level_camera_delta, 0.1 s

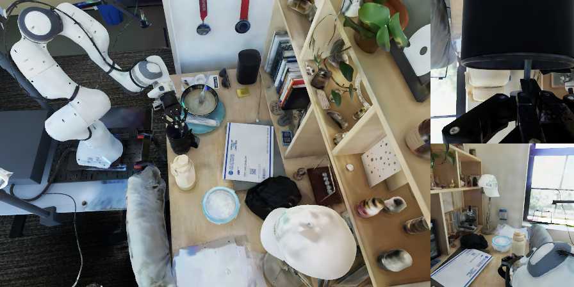R -148 1063 609, 38 37 -85, 91 -1 41, 7. Camera 1266, 0 89 45, 100 0 0

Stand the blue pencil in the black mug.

R500501499499500500493
